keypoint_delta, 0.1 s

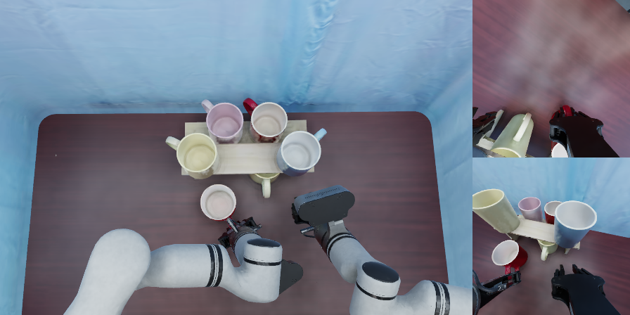R 153 878 75, -15 87 48, 95 0 30, 28. L -3 928 15, -12 98 18, -84 0 -55, 20. Camera 983, 0 98 19, 100 0 0

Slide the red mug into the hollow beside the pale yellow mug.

R500500500496500499505500501 L500500500517500511483500489
